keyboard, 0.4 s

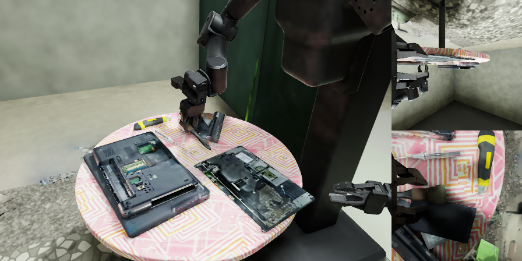R -22 601 980, -10 98 15, 81 0 59, 45. L 410 601 610, -98 0 19, -1 -100 0, 31. Camera 636, 0 54 84, 100 0 0

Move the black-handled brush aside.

R> a1 x31 L> x1
